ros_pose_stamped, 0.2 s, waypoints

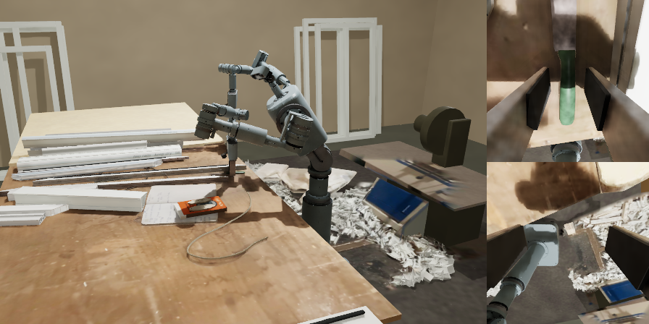R 446 -371 174, 0 0 -100, 0 -100 0, 87. L 423 61 16, 0 0 -100, 15 -99 0, 38. Base. Head 24 58. Camera 275 2142 830, 4 -94 -34, -100 -4 0
right_pose: {position: {x: 0.4462, y: -0.3711, z: 0.1740}, orientation: {x: -1.000, y: -0.002, z: 0.001, w: 0.002}}
right_gripper: {position: 0.0874}
left_pose: {position: {x: 0.4229, y: 0.0614, z: 0.0158}, orientation: {x: 0.997, y: 0.073, z: -0.001, w: 0.001}}
left_gripper: {position: 0.0384}
base: {forward: 0.0000, left: 0.0000, turn_left: 0.000}
head: {pan: 0.425, tilt: 1.011}

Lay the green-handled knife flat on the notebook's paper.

right_pose: {position: {x: 0.4463, y: -0.3709, z: 0.1741}, orientation: {x: -1.000, y: -0.002, z: 0.001, w: 0.002}}
left_pose: {position: {x: 0.4216, y: 0.0607, z: 0.0137}, orientation: {x: 0.997, y: 0.073, z: -0.002, w: 0.002}}
left_gripper: {position: 0.0056}
